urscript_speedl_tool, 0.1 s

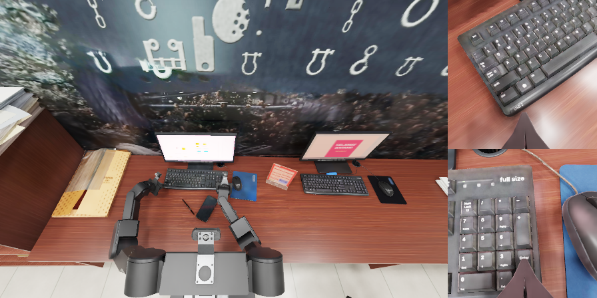R 28 1139 586, 6 76 64, 99 1 -11, 0. L -383 1098 559, 41 75 52, 79 0 -61, 0. Camera 1173, 1 78 62, 100 -2 0

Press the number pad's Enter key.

speedl(in_tool([-0.013, 0.000, 0.015, 0.00, 0.00, 0.00]), a=5) # right
rq_move(255) # right
speedl(in_tool([0.000, 0.000, 0.000, 0.00, 0.00, 0.00]), a=5) # left
rq_move(255) # left
